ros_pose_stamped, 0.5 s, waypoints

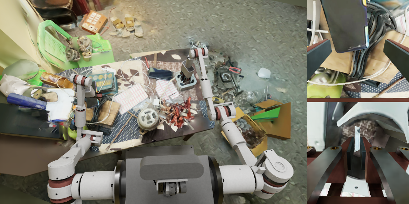R 633 -188 23, 0 0 -100, -89 -47 0, 10. L 477 415 110, 2 2 -100, 3 -100 -2, 78. Camera 41 36 1239, 34 0 -94, -4 -100 -1
right_pose: {position: {x: 0.6331, y: -0.1880, z: 0.0228}, orientation: {x: -0.856, y: 0.517, z: 0.002, w: 0.001}}
right_gripper: {position: 0.0097}
left_pose: {position: {x: 0.4771, y: 0.4145, z: 0.1102}, orientation: {x: -1.000, y: -0.015, z: -0.012, w: 0.011}}
left_gripper: {position: 0.0782}

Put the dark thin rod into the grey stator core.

right_pose: {position: {x: 0.6328, y: -0.1880, z: 0.0516}, orientation: {x: -0.856, y: 0.517, z: 0.003, w: 0.001}}
right_gripper: {position: 0.0171}
left_pose: {position: {x: 0.4768, y: 0.4145, z: 0.1100}, orientation: {x: -1.000, y: -0.015, z: -0.012, w: 0.012}}
